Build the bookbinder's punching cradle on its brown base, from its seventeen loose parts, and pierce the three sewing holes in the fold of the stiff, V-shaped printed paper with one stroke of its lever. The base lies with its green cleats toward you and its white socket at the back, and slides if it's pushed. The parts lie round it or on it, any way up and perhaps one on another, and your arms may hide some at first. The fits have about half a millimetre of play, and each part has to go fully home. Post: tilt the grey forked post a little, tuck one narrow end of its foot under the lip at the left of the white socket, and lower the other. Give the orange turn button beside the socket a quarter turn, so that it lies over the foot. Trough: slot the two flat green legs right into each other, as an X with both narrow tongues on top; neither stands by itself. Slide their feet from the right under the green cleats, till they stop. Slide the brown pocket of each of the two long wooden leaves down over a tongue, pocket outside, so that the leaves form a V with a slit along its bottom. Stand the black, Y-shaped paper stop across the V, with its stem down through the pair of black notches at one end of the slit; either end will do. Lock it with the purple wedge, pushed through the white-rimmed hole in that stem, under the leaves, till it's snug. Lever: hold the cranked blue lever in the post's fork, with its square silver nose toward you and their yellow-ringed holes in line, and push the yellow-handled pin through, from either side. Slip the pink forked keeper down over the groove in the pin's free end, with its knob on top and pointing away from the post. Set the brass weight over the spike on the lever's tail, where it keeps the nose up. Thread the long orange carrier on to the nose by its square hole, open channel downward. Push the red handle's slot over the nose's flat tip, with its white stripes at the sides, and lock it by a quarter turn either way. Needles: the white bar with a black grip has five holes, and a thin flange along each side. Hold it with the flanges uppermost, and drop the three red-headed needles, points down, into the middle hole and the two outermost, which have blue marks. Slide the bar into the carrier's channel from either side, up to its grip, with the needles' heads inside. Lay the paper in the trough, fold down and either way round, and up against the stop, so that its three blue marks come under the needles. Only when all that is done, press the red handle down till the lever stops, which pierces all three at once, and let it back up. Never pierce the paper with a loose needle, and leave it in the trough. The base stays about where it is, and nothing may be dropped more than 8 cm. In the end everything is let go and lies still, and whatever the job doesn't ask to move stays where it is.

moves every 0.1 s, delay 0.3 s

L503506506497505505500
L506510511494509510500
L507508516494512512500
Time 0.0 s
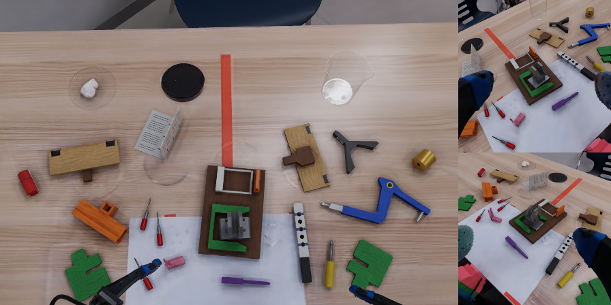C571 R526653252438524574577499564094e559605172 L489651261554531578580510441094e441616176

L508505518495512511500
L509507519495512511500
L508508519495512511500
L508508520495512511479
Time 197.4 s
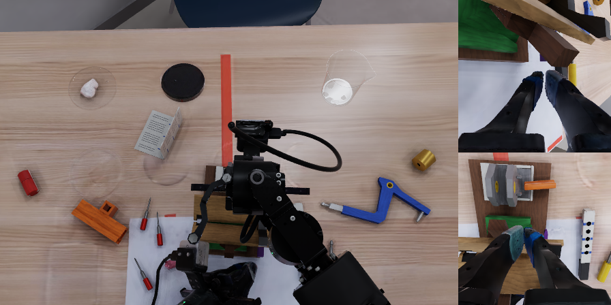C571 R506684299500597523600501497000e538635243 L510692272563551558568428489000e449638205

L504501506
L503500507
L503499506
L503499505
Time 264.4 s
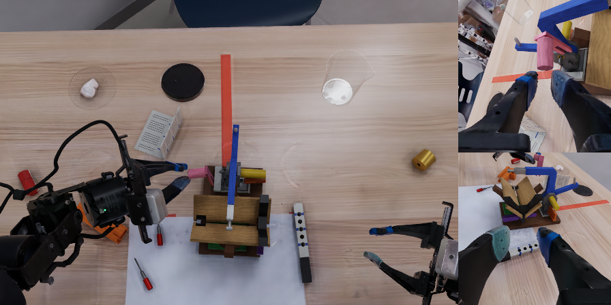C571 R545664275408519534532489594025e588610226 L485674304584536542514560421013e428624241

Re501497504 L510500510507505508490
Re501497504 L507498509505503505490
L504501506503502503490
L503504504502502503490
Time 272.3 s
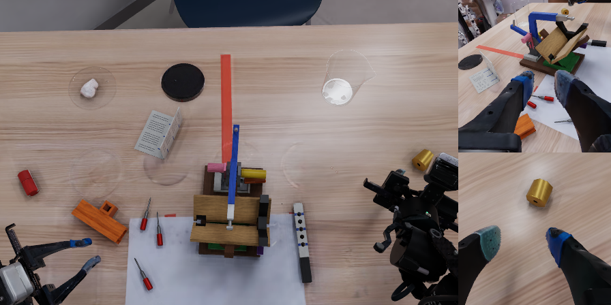C571 R577689306534566567588504452043e574627226 L454666273586511550548514414019e414615220

R504507505499504500500e486508505
R501508503498503501500
R501507503498502502500
R502505506499502501500
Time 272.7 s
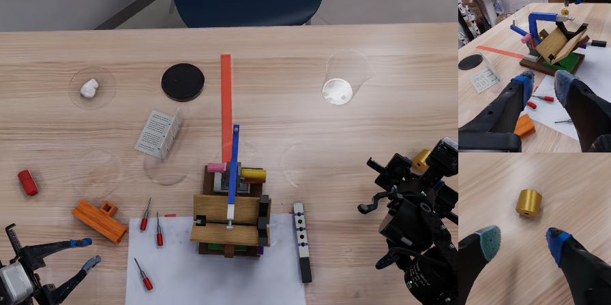C571 R580690310544568559580501440043e569630232 L454666273586511550548514414019e414615220

R501506505499503501500
R499505504
R498503503
R498502501e494504499
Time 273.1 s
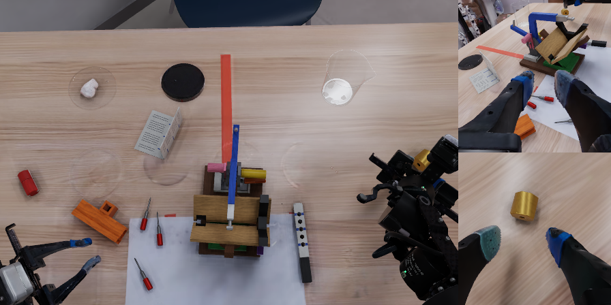C571 R582693311546569556578500437043e566631234 L454666273586511550548514414019e414615220

R497501501e494504498
R496503499
R495505497
R495503499
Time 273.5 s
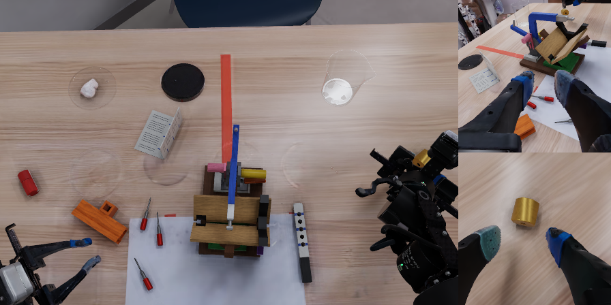C571 R583693313547568556577500436043e565632236 L454666273586511550548514414019e414615220

R497503499
R498501500
hold
hold
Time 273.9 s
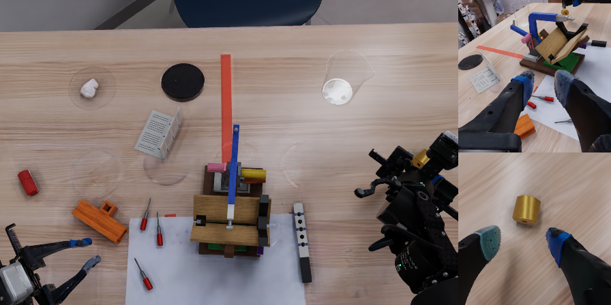C571 R582693312546569556577500436043e564632235 L454666273586511550548514414019e414615220

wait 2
R504506503
R507510506
R509509508
R507503508
R506502507
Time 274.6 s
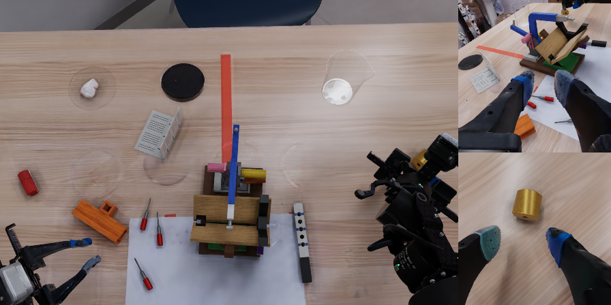C571 R582696312545571555577500437043e563632236 L454666273586511550548514414019e414615220

R505503507
R505502508
R505502507
R503500506
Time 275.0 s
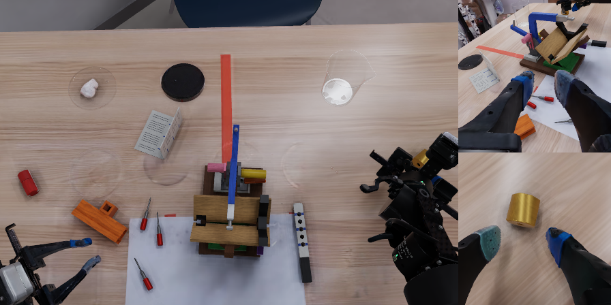C571 R584699314545571555577500436043e561632240 L454666273586511550548514414019e414615220

R503501505
R504502506
R504500506
R503498504
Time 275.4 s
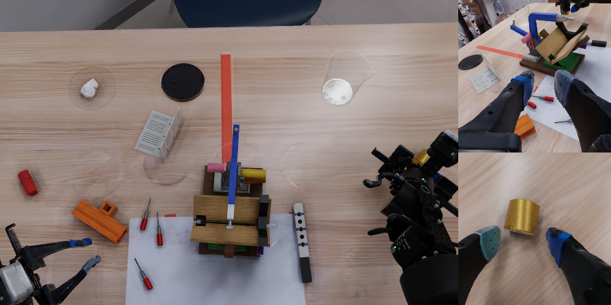C571 R585701315545571555577501436043e558631244 L454666273586511550548514414019e414615220

R501497504
R500497504501500499474
R501497504501500499474
R501496503501500499485
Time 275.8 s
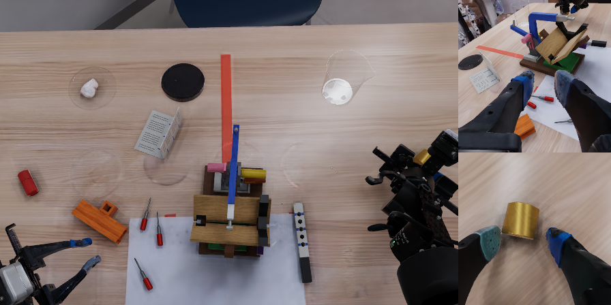C571 R586702316545571554577500436043e557631246 L454666273586511550548514414019e414615220

R501497503501499499488
R501497503501499499488
R501498501501500499488
R501498501
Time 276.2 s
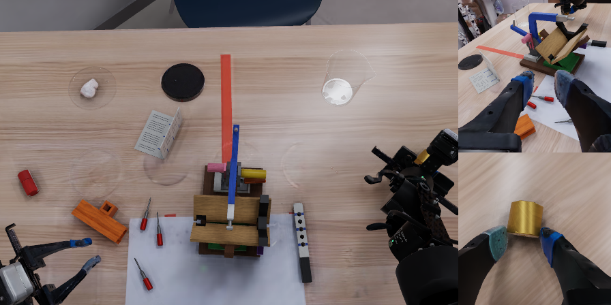C571 R585702316545571555577501436030e557630246 L454666273586511550548514414019e414615220

hold
hold
hold
R499501495
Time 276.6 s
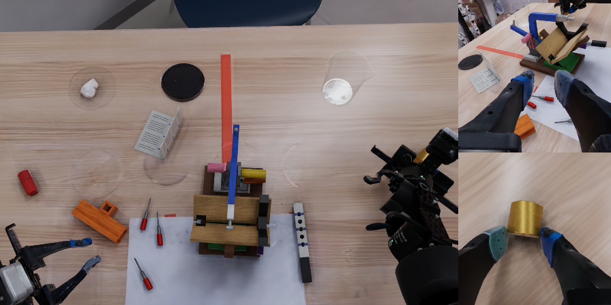C571 R585701317545570555577501436030e557631245 L454666273586511550548514414019e414615220

R498502490499501500490
R499502491
R499501492
R498500493
R498500494
R498501492
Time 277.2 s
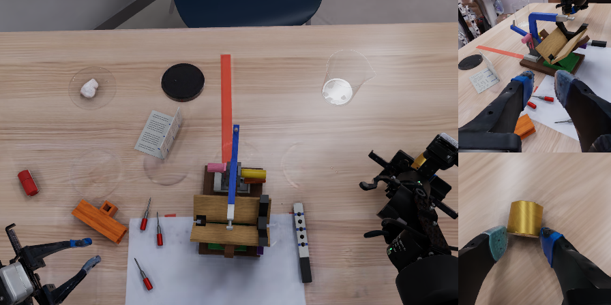C571 R584701314546570555577500436030e558632242 L454666273586511550548514414019e414615220

R498500492
R498501492
R499501495
R501501498
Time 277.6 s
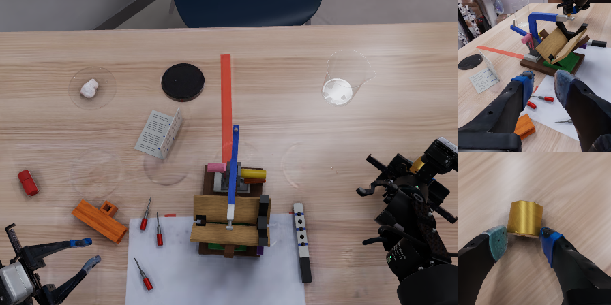C571 R583701312546570555577500436030e559633240 L454666273586511550548514414019e414615220

R502500499
R502500499
R502500499
R502500499
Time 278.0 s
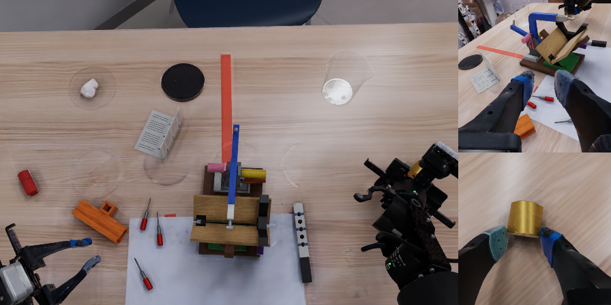C571 R582701311545570555577500436030e560633238 L454666273586511550548514414019e414615220

R502500499
hold
R501500500500500500515
R500500500500500500515
R500500500500500500511
hold
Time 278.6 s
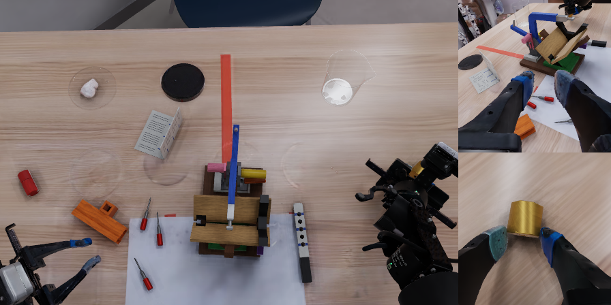C571 R583701311546570554577500436031e560633238 L454666273586511550548514414019e414615220

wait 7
R500499502500503501500
R501498504501507501500
R502498504501509501500
R500501502499508502500
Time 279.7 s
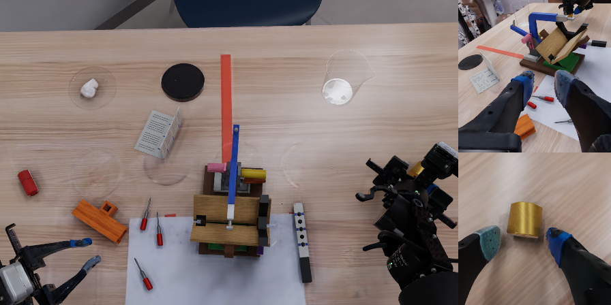C571 R583701311547570554576500435043e559633239 L454666273586511550548514414019e414615220

R500501500499505501500
hold
R497502499500501501474
R498503499499500501474
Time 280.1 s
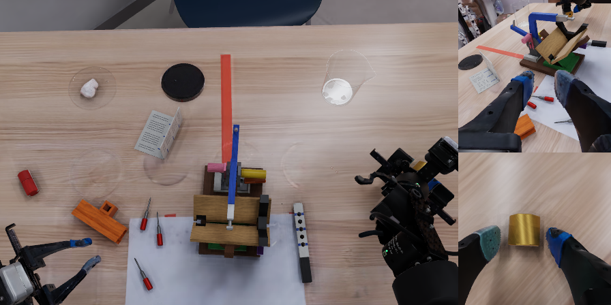C571 R585700312551570550570500428043e558633241 L454666273586511550548514414019e414615220

R498503499499500501485
R498502499500500501489
R498502498500500501489
R498501499500500500489
